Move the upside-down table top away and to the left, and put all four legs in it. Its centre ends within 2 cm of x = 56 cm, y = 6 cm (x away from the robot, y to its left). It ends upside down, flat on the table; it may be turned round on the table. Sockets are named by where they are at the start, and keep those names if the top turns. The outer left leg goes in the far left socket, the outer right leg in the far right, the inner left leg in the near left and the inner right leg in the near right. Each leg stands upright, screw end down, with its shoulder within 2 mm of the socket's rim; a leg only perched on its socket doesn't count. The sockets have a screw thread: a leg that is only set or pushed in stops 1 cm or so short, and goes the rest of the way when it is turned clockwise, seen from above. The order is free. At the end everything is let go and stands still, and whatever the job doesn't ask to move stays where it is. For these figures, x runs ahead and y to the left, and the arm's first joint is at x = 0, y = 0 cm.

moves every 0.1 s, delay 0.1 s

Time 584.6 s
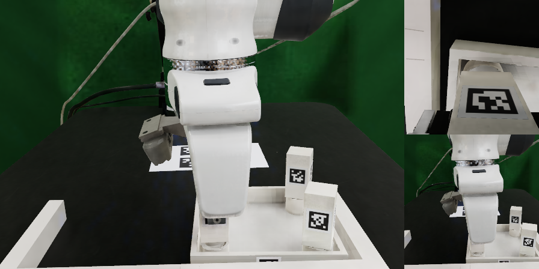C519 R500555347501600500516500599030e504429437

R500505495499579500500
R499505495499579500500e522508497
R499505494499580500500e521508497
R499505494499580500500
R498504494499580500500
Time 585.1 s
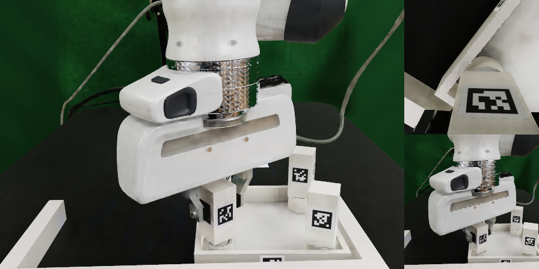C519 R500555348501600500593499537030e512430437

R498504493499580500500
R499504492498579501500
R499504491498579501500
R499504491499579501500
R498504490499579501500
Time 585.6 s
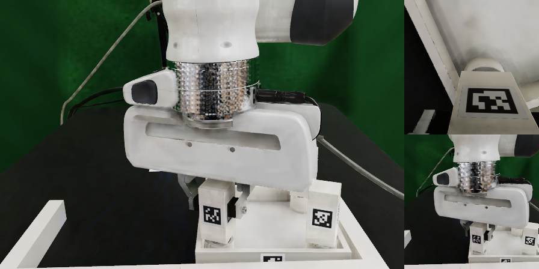C519 R500556349501600500580499440030e520432438

R498503489499576501500
R498504488498572502500
R498503488498564502500
R498503488498557502500e519516496
R498503488498546502500e515514496
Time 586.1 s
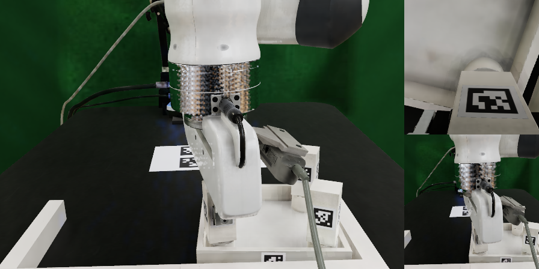C519 R500556349500600501502501400030e527434439

R498502488498537501500
R497502488498524501500
R497501488498513501500
R498501488498506501500
R498501488498503501500
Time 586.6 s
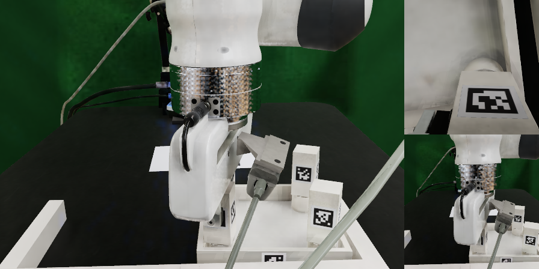C519 R500556349500600501471501404030e529436439

R498501488498501501500
R498501488
R498501489
R499502492
R499502495499499501535
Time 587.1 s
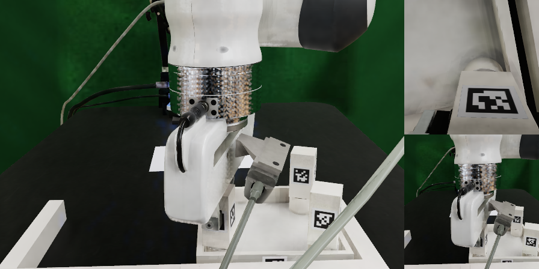C519 R500556346500600499469499405030e530437438

R499501498499499501535
R499500500500499500522
R499499502
R500499502
R500499502
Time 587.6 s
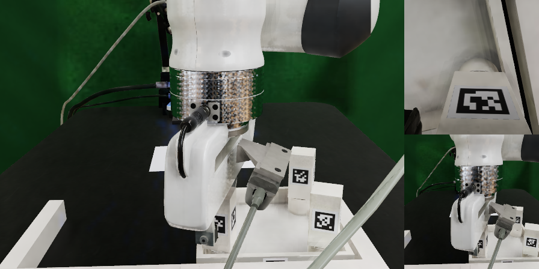C519 R500557345499600499470499405064e531438437

R500499502
R500499502
R500499502
R500499502
R500499502
R500499502
R500499502
R500499502
R500499502
R501499502
R501499502
R501499502
R501499501
R502499501
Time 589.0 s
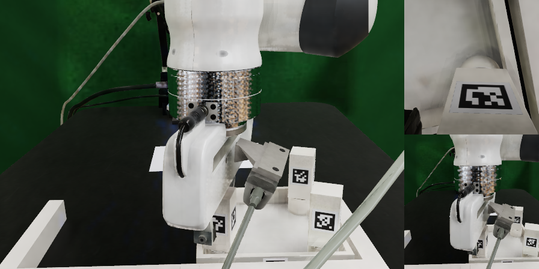C519 R499557346499600499470499405064e531438437

hold
hold
hold
hold
hold
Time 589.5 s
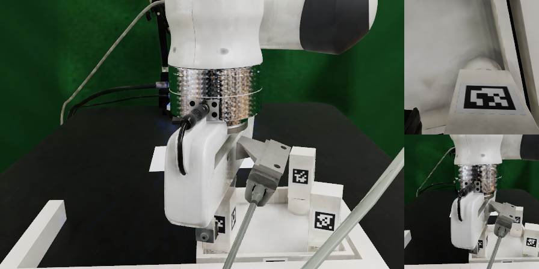C519 R500557346500600499470499404064e530438438

hold
hold
R499488499500501500516
R499476499500501500516
R499461501500501501508
R498449504
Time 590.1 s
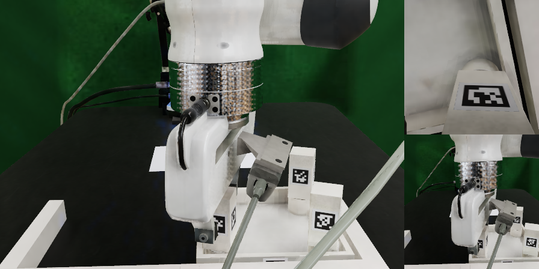C519 R500553345501600498470499405079e530435440

R499443510
R500441515
R500442520
R500444522
R499460518
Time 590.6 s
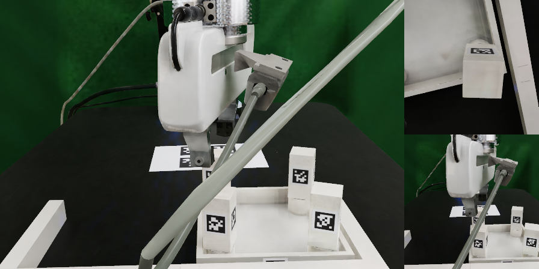C519 R500533348500600498471498404079e528425448

R500476513
R499490509
R498497506501501503500
R497499503501501504500
R497498501501501504500
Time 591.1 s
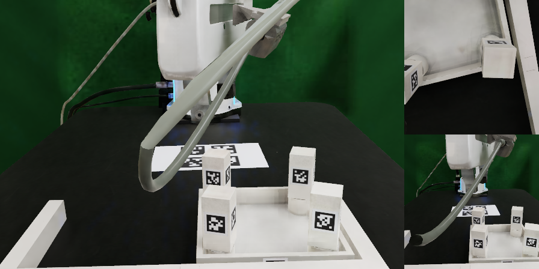C519 R500527351502600499471499404079e526420453

R498497500500501503500
R499498499
hold
hold
hold
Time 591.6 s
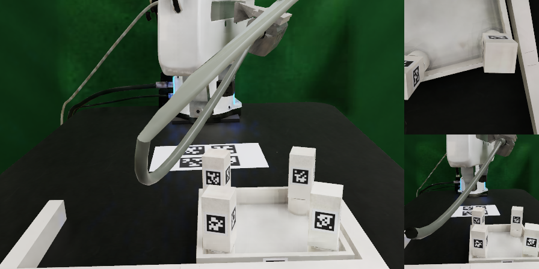C519 R500526351500600499470499405079e526420454

hold
hold
hold
hold
hold
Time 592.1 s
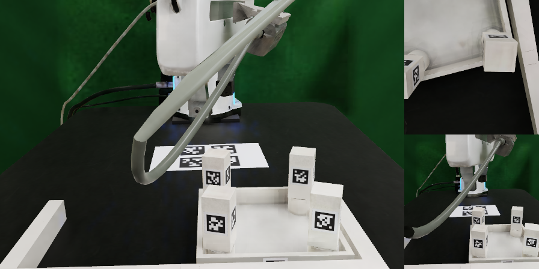C519 R500526351500600499470499405079e526420454

hold
hold
hold
hold
hold
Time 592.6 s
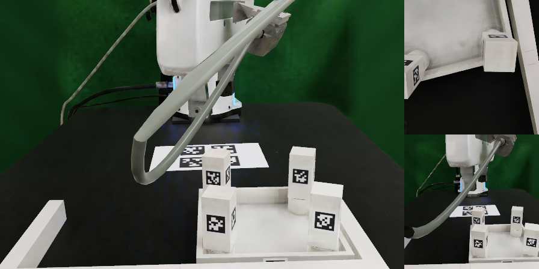C519 R500526351500600499470499405079e526420454

hold
hold
hold
hold
hold
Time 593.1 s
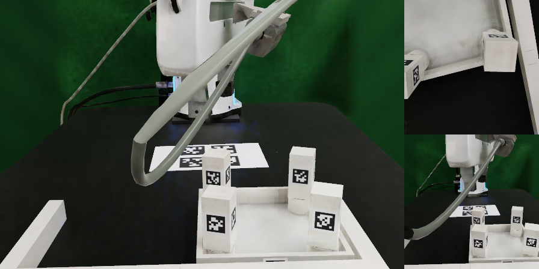C519 R500527351500600499470499405079e526420454

done
